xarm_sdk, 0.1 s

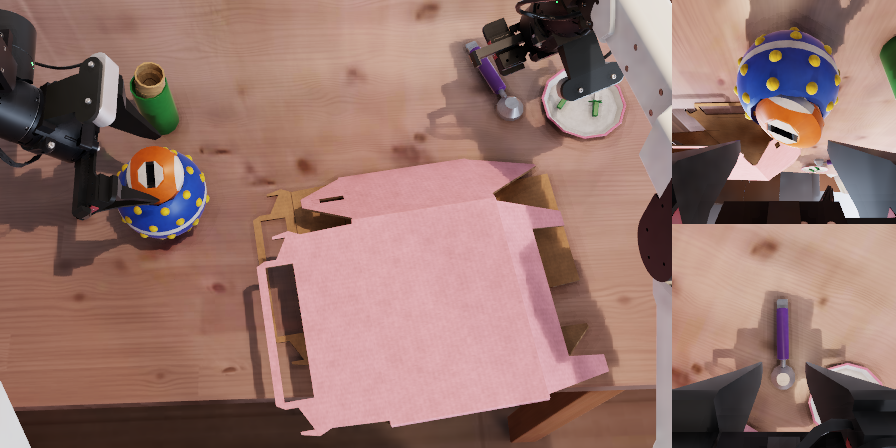R 544 -209 96, 32 12 -94, 37 -93 0, 39. L 393 213 123, -1 -65 -76, 100 3 -4, 78. Camera -2 29 885, 39 -2 -92, -4 -100 0
right.set_servo_cartesian([544.3, -208.8, 95.7, 179.8, -19.9, 21.8])
right.set_gripper_position(374)
left.set_servo_cartesian([393.1, 212.6, 122.6, -176.7, 40.5, 93.8])
left.set_gripper_position(752)

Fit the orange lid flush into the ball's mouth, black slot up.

right.set_gripper_position(383)
left.set_servo_cartesian([392.5, 212.4, 123.0, -176.4, 39.0, 101.2])
left.set_gripper_position(757)
